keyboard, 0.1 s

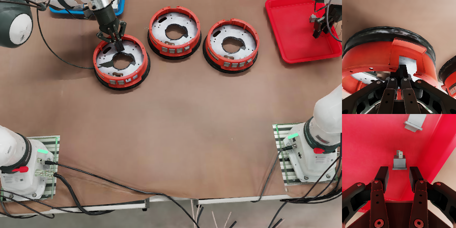R 646 1057 757, 6 99 -12, 90 0 44, 38. L -218 1038 671, 26 87 -43, 84 2 55, 0. Camera 1085, 0 94 34, 100 0 0

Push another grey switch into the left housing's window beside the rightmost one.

R> x1 L> x1
